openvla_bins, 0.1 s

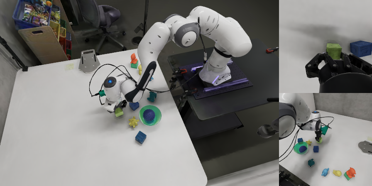R -150 126 1091, 1 53 85, 91 -36 21, 48. Camera 1040, 0 -54 -84

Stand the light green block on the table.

128 129 130 128 128 128 25
